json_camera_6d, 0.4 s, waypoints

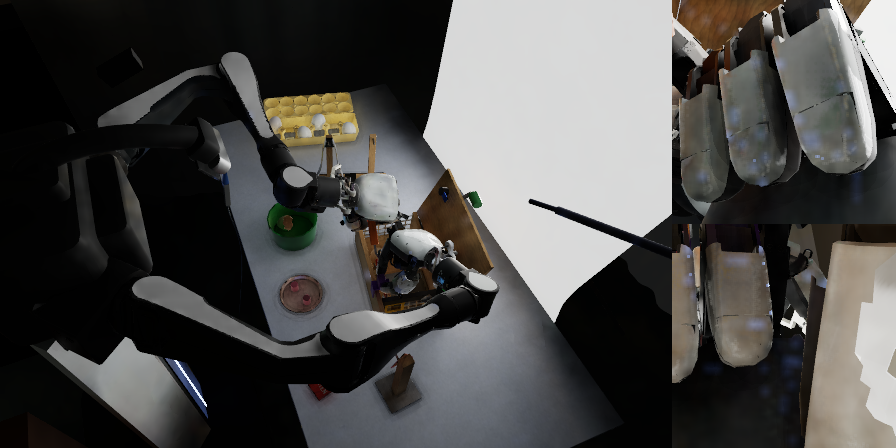R 99 116 1035, -81 46 36, 18 79 -59, 20, tips 34 95 68, 35 48 74, 22 72 5, 35 72 -11, 51 70 -24. L 78 -1 1070, 13 79 60, 99 -14 -3, 15, tips 38 -92 70, 37 -50 71, 19 -71 12, 34 -70 -2, 41 -78 -26. Camera 1023, 0 -60 -80
{"right": {"position": [0.099, 0.116, 1.035], "rotation": [0.556, 0.412, 0.722, 0.182, 0.788, -0.589], "gripper": 0.020, "thumb": [0.034, 0.095, 0.068], "index": [0.035, 0.048, 0.074], "middle": [0.022, 0.072, 0.005], "ring": [0.035, 0.072, -0.011], "little": [0.051, 0.070, -0.024]}, "left": {"position": [0.078, -0.001, 1.070], "rotation": [-0.062, -0.596, 0.801, 0.990, -0.139, -0.027], "gripper": 0.015, "thumb": [0.038, -0.092, 0.070], "index": [0.037, -0.050, 0.071], "middle": [0.019, -0.071, 0.012], "ring": [0.034, -0.070, -0.002], "little": [0.041, -0.078, -0.026]}}

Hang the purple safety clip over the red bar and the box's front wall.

{"right": {"position": [0.098, 0.125, 1.045], "rotation": [0.553, 0.413, 0.724, 0.186, 0.786, -0.590], "gripper": 0.004, "thumb": [0.034, 0.095, 0.068], "index": [0.035, 0.048, 0.074], "middle": [0.022, 0.072, 0.005], "ring": [0.035, 0.072, -0.011], "little": [0.051, 0.070, -0.024]}, "left": {"position": [0.078, -0.001, 1.070], "rotation": [-0.062, -0.596, 0.801, 0.990, -0.139, -0.027], "gripper": 0.000, "thumb": [0.038, -0.092, 0.070], "index": [0.037, -0.049, 0.071], "middle": [0.019, -0.071, 0.012], "ring": [0.034, -0.070, -0.002], "little": [0.041, -0.078, -0.026]}}
